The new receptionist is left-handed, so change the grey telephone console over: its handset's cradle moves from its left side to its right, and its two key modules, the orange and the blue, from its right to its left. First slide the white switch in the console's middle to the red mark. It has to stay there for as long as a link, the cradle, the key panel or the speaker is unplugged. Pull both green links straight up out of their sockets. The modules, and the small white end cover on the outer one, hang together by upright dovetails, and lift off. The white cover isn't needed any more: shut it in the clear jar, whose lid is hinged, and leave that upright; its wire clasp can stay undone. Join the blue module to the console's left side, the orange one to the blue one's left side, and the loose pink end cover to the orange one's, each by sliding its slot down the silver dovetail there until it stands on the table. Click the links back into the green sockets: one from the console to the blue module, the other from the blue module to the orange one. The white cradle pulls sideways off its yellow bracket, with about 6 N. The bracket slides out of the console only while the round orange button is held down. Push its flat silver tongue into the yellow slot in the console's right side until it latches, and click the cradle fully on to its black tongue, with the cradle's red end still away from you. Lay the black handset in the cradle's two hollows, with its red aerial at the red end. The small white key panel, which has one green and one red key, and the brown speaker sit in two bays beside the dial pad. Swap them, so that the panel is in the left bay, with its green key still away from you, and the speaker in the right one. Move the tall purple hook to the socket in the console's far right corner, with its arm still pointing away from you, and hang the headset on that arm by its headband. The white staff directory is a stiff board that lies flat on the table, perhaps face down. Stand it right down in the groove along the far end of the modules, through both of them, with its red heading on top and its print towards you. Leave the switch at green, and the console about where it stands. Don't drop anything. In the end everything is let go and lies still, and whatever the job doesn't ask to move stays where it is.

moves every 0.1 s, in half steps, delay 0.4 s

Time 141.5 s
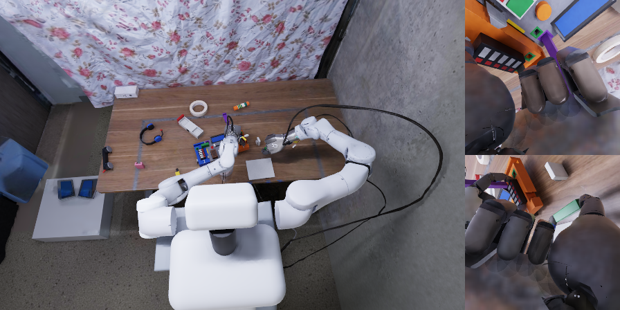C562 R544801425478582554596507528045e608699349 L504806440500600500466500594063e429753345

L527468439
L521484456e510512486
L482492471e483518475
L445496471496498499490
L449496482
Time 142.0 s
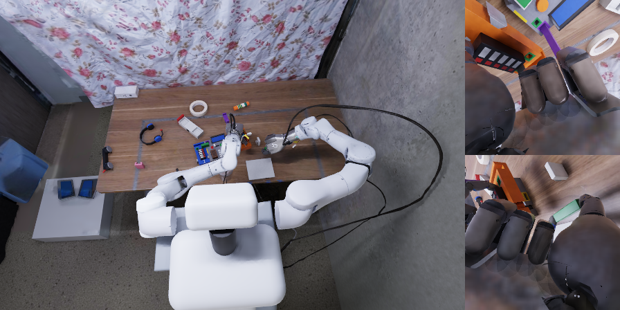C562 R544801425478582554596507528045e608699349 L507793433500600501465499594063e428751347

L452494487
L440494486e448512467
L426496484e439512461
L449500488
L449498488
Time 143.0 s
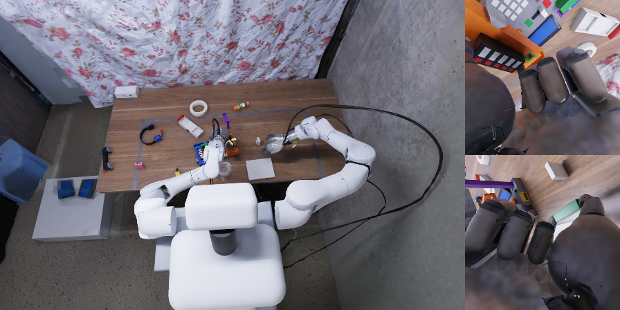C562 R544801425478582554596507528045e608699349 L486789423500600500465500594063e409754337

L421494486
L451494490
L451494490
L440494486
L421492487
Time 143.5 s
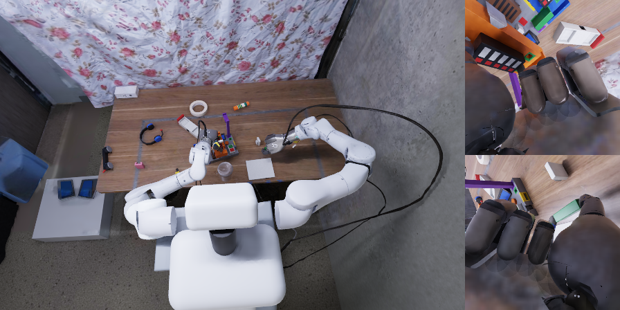C562 R544801425478582554596507528045e608699349 L471788420500600500465500594063e396751331

L448492492
L448498492
L438506485500498500490
L419508487
L450504492
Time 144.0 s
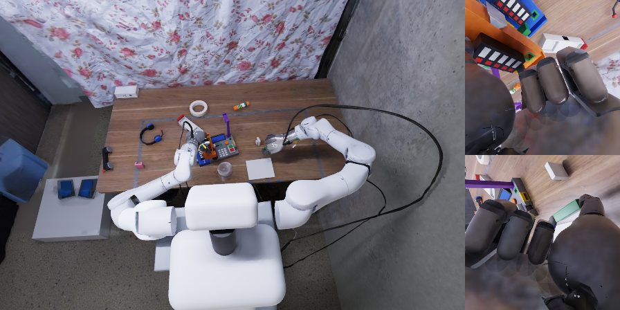C562 R544801425478582554596507528045e608699349 L457786418500600500465500594063e384745322

L458524494
L460544495
L450554492
L460538495
L470532495
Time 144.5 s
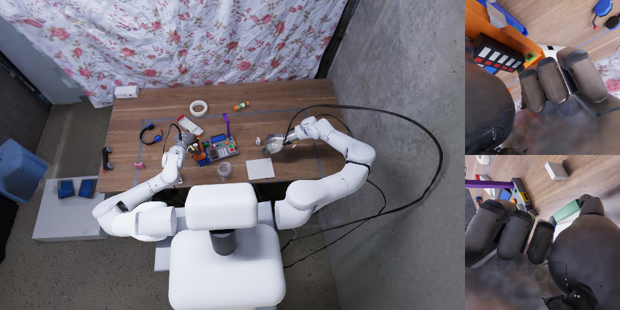C562 R544801425478582554596507528045e608699349 L444788416500600501464499593063e375739314

L478530497
L482530496
L484526496
L486520497
L488516499
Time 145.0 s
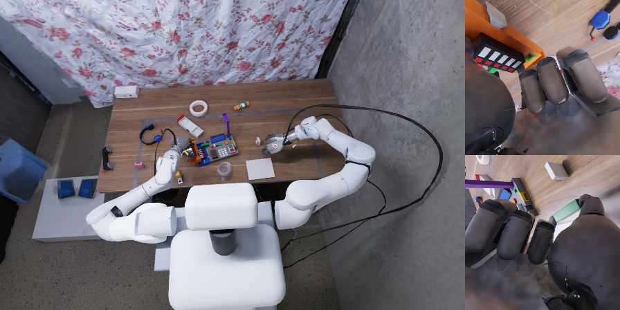C562 R544801425478582554596507528045e608699349 L437797415500600501464499593063e372736308

L488516499
L488516497
L488516497
L492512498
L494506499
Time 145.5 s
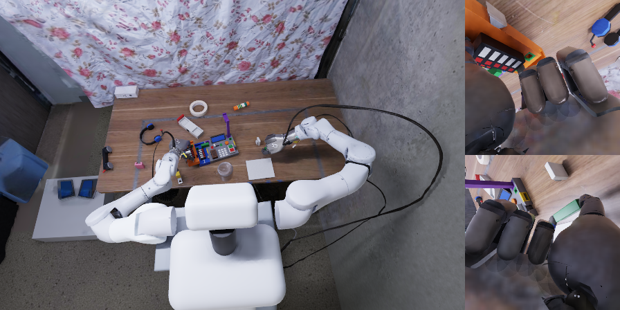C562 R544801425478582554596507528045e608699349 L434802415500600501464499593063e372737306

hold
hold
hold
hold
L499504498498498501490
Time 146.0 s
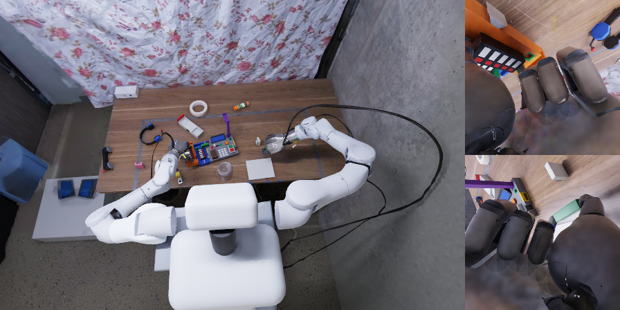C562 R544801425478582554596507528045e608699349 L433804415500600501464499593063e372737305

L499504498
L500504498498498501490
L500504498
L502506500
L502508500
L502508500
L502510499
L502512499
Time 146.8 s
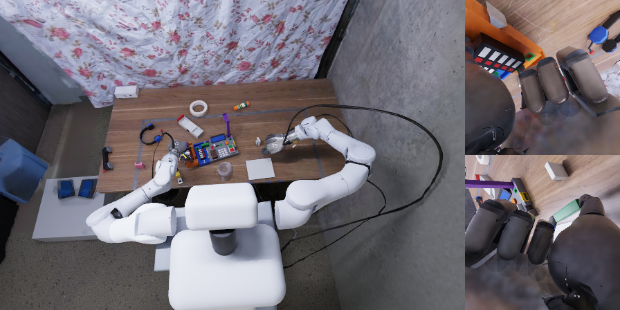C562 R544801425478582554596507528045e608699349 L432805414498600499462500593063e373737306

L502516499
L503518497
L503518497
L501520496
L500514498
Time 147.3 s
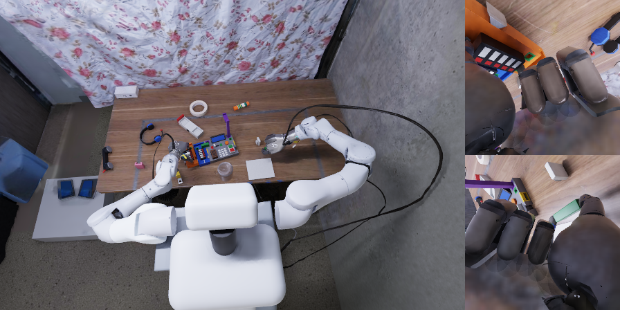C562 R544801425478582554596507528045e608699349 L432807415498600499462500593063e373738305

L502512499498504500490
L502516499
L500514500500504502490
L500514500
L502516500
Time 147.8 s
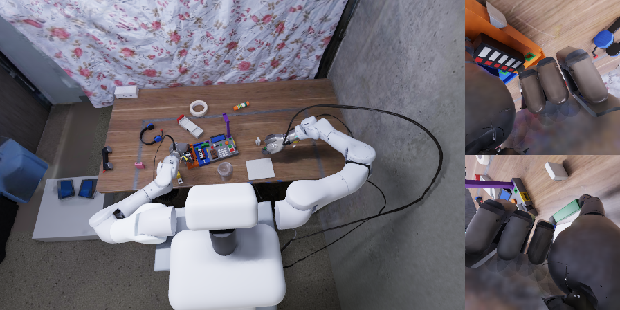C562 R544801425478582554596507528045e608699349 L432810415498600499463500593063e374739305

L502514500498502500490
L502508499
L500504498
L501504496
L501504496
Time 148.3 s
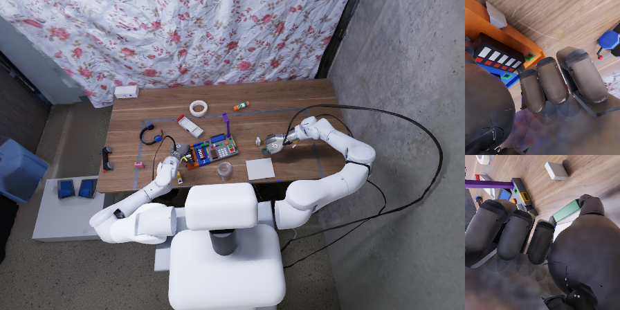C562 R544801425478582554596507528045e608699349 L432813415498600499465500594063e374740305

L501504496
L501504496
L501504496
L501504496
L500504498
L500504498
L500500500
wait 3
L500500500500500500518
L500500500500500500518
L500500500500500500515
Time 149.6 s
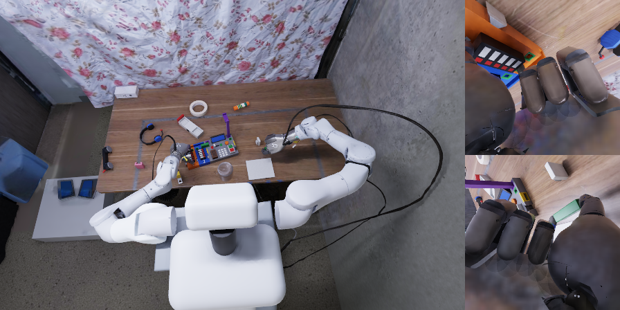C562 R544801425478582554596507528045e608699349 L432813415498600499466501594063e374740306

hold
hold
hold
R472492496 L498476501
R443486491 L494452501
